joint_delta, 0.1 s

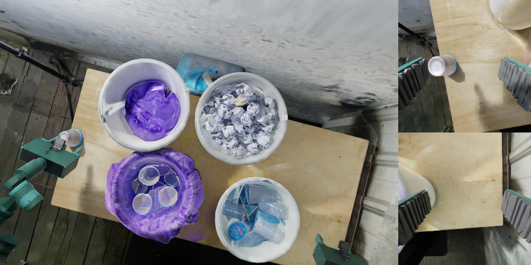R joints -76 61 116 -122 31 128 10, 446 -458 274, 28 0 -96, -4 -100 -1, 80. L joints 60 60 -72 -96 -28 95 -26, 491 478 202, 37 -4 -93, -12 -99 0, 80. Camera 623 47 1384, 4 1 -100, 30 -96 0

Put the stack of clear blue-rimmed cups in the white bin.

L535467470579462415587499
